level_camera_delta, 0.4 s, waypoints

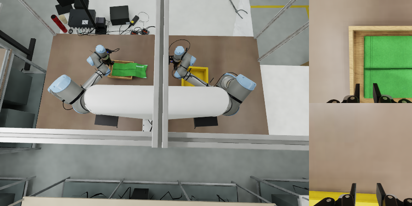R 214 1461 693, 0 100 0, 3 0 100, 33. L -474 1538 754, 0 100 0, 100 0 -9, 23. Camera 1655, 0 98 21, 100 0 0

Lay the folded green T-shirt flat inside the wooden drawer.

R500500500500500500501 L641526499500491502501
